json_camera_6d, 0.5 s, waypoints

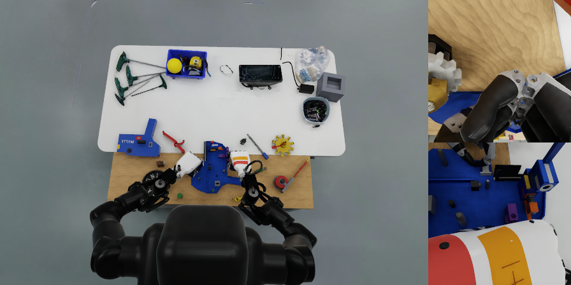R 61 82 1301, -63 4 77, 9 -99 13, 12, tips -40 132 182, -44 169 202, -46 125 145, -65 132 133, -87 137 128. L -66 124 1321, 51 37 78, 52 -85 6, 0, tips 37 118 195, 39 156 206, 41 119 149, 61 124 139, 84 127 136. Camera 1306, 0 -29 -96
{"right": {"position": [0.061, 0.082, 1.301], "rotation": [-0.768, -0.155, -0.622, 0.093, -0.987, 0.132], "gripper": 0.012, "thumb": [-0.040, 0.132, 0.182], "index": [-0.044, 0.169, 0.202], "middle": [-0.046, 0.125, 0.145], "ring": [-0.065, 0.132, 0.133], "little": [-0.087, 0.137, 0.128]}, "left": {"position": [-0.066, 0.124, 1.321], "rotation": [-0.687, -0.375, 0.622, 0.520, -0.852, 0.061], "gripper": 0.000, "thumb": [0.037, 0.118, 0.195], "index": [0.039, 0.156, 0.206], "middle": [0.041, 0.119, 0.149], "ring": [0.061, 0.124, 0.139], "little": [0.084, 0.127, 0.136]}}

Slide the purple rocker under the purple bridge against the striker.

{"right": {"position": [0.056, 0.084, 1.301], "rotation": [-0.767, -0.158, -0.622, 0.094, -0.986, 0.134], "gripper": 0.000, "thumb": [-0.040, 0.132, 0.182], "index": [-0.044, 0.169, 0.202], "middle": [-0.046, 0.125, 0.145], "ring": [-0.065, 0.132, 0.133], "little": [-0.087, 0.137, 0.128]}, "left": {"position": [-0.069, 0.130, 1.325], "rotation": [-0.693, -0.370, 0.619, 0.525, -0.847, 0.082], "gripper": 0.000, "thumb": [0.037, 0.118, 0.195], "index": [0.039, 0.156, 0.206], "middle": [0.041, 0.119, 0.149], "ring": [0.061, 0.124, 0.139], "little": [0.084, 0.127, 0.136]}}
